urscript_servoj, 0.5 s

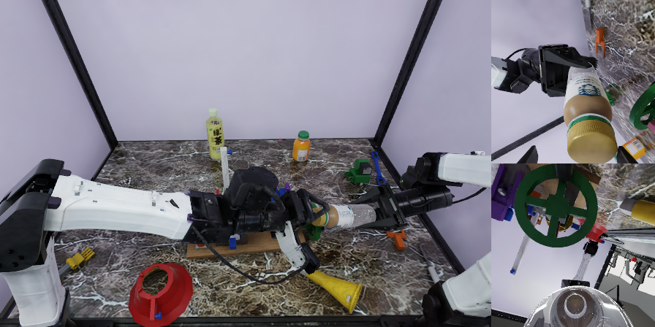R joints -5 88 52 -75 -67 44, 209 -267 158, -2 94 -35, -92 -15 -35, 52. L joints -74 108 78 10 -3 109, 171 -149 216, 30 -89 -34, 21 41 -89, 64. Camera -171 -6 653, 76 1 -65, 0 -100 -1
servoj([-0.0905, 1.5321, 0.9008, -1.3159, -1.1735, 0.7675]) # right
rq_move(118) # right
servoj([-1.2889, 1.8903, 1.3672, 0.1756, -0.0492, 1.9088]) # left
rq_move(86) # left

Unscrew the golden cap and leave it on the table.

rq_move(147) # right
servoj([-1.2780, 1.9267, 1.3869, 0.1657, -0.0346, 1.9158]) # left
